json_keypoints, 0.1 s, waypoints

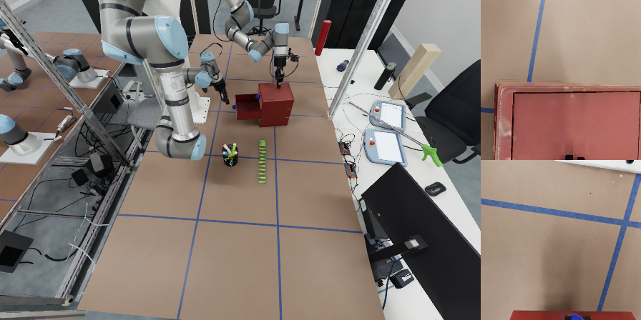R 279 -82 155, 30 4 -95, -15 99 0, 16. L 596 -12 232, 6 -42 -90, 14 -89 43, 8. Camera 431 -1133 1009, -4 58 -82, 100 6 0
{"right": {"points": [243.2, -86.6, 268.9, 282.0, -99.1, 154.6, 276.8, -63.9, 154.6]}, "left": {"points": [588.9, 38.3, 340.7, 598.4, -25.1, 238.3, 594.4, 0.1, 226.2]}}

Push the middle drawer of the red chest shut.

{"right": {"points": [244.1, -87.0, 239.2, 282.9, -99.4, 124.9, 277.6, -64.3, 124.8]}, "left": {"points": [588.2, 38.0, 341.6, 597.6, -24.8, 238.9, 593.6, 0.4, 226.9]}}
